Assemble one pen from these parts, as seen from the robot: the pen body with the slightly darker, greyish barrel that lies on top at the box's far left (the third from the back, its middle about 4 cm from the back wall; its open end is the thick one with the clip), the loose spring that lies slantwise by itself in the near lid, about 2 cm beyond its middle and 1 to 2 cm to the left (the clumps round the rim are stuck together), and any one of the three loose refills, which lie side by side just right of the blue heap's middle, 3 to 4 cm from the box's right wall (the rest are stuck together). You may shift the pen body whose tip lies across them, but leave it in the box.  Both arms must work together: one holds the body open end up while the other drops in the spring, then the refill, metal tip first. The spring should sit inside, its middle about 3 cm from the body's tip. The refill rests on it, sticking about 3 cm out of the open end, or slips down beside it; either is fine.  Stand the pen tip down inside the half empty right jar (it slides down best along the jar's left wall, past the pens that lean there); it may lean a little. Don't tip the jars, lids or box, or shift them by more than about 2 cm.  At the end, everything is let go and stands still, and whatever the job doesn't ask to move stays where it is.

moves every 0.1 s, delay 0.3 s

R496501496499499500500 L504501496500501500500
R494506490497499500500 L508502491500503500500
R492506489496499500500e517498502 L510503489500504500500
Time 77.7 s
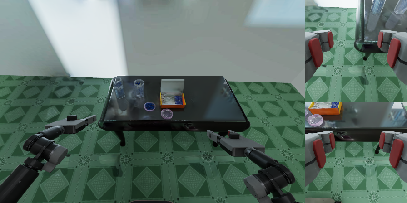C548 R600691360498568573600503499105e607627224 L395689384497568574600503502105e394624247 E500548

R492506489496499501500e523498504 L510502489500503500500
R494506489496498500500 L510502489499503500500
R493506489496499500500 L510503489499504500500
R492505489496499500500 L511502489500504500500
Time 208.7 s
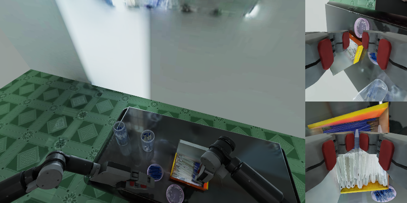C549 R570725308500600501446501416015e593621251 L500692290577564495436577503035e378619252 E500548

R500501500500500500496
hold
R500500500500500500505
hold
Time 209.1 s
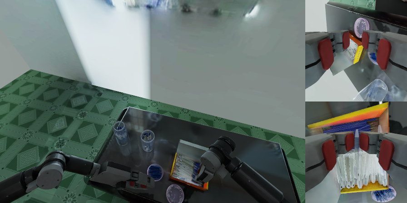C549 R570725308500600501446501416013e593621251 L500692290577564495436577503035e378619252 E500548

hold
hold
hold
hold
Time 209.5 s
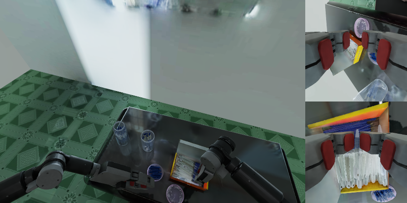C549 R570725308500600501446501416010e593621251 L500692290577564495436577503035e378619252 E500548

hold
hold
hold
hold
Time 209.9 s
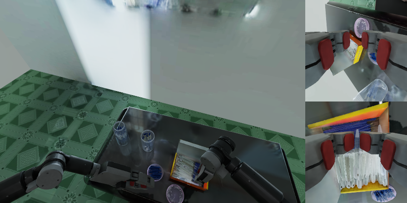C549 R570725308500600501446501416011e593621251 L500692290577564495436577503034e378619252 E500548

hold
hold
hold
hold
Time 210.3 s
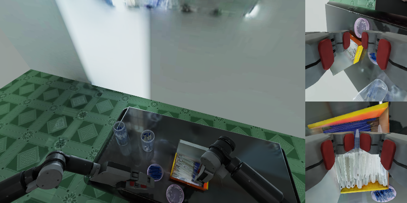C549 R570725308500600501446501416011e593621251 L500692290577564495436577503034e378619252 E500548

hold
hold
hold
hold
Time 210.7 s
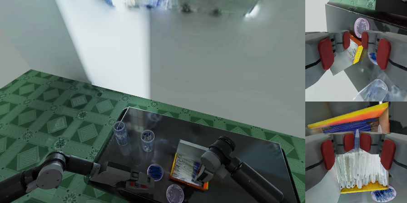C549 R570725308500600501446501416011e593621251 L500692290577564495436577503033e378619252 E500548

hold
hold
hold
hold
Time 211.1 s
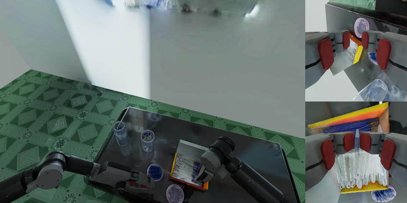C549 R570725308500600501446501416011e593621251 L500692290577564495436577503033e378619252 E500548

hold
hold
hold
hold
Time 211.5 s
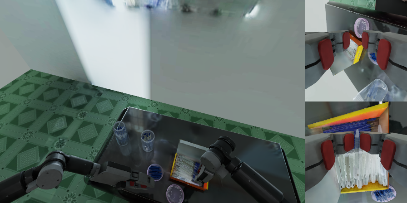C549 R570725308500600501446501416011e593621251 L500692290577564495436577503033e378619252 E500548

hold
hold
hold
hold
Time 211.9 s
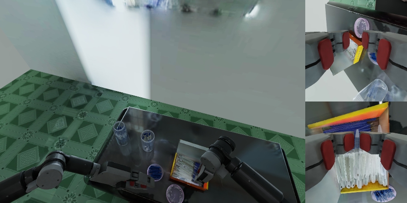C549 R570725308500600501446501416011e593621251 L500692290577564495436577503033e378619252 E500548

hold
hold
hold
hold
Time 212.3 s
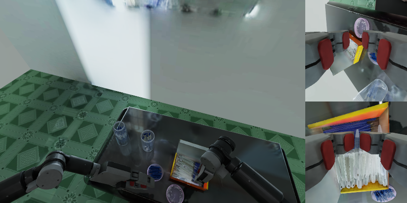C549 R570725308500600501446501416011e593621251 L500692290577564495436577503034e378619252 E500548

hold
hold
hold
hold
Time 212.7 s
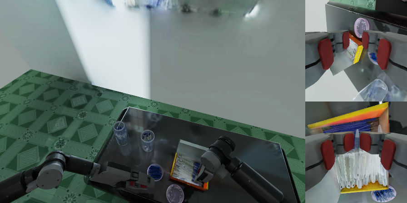C549 R570725308500600501446501416011e593621251 L500692290577564495436577503034e378619252 E500548

hold
hold
hold
hold
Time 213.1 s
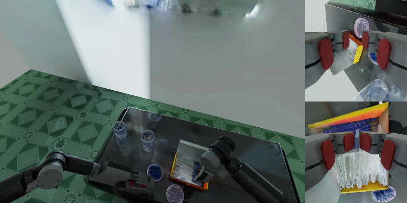C549 R570725308500600501446501416011e593621251 L500692290577564495436577503034e378619252 E500548

hold
hold
hold
hold
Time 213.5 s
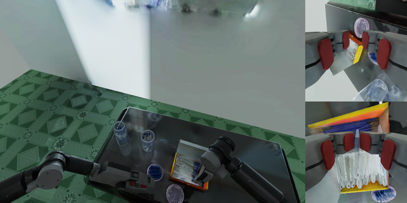C549 R570725308500600501446501416011e593621251 L500692290577564495436577503035e378619252 E500548

hold
hold
hold
hold
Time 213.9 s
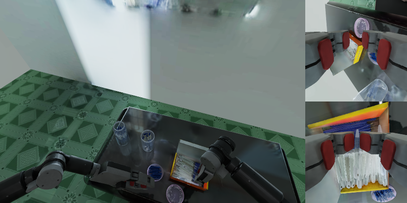C549 R570725308500600501446501416011e593621251 L500692290577564495436577503035e378619252 E500548

hold
hold
R500492500
R500484500
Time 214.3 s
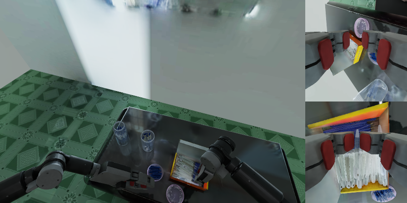C549 R570725308500600501446501416011e593621251 L500692290577564495436577503035e378619252 E500548

R497490500500498501500
R496497500500496501500
R497500499500496500500
R497500500500497500500
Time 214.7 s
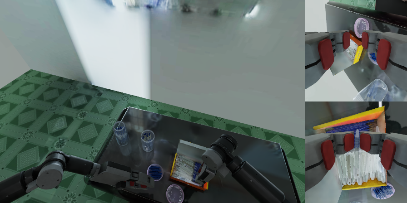C549 R570721308500600501447501416011e593621251 L500692290577564495436577503035e378619252 E500548

R497500500500497500500
R497500499
R498500499500498500500
R498501500500498500500
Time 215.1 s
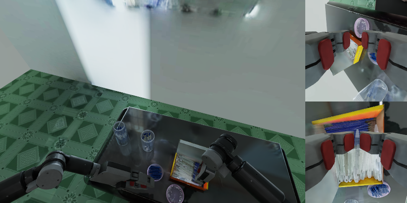C549 R568721307499600501451500413011e593621251 L500692290577564495436577503034e378619252 E500548

R498501500500498500500
R497500499500497500500
R497500500
R498500500500497500500
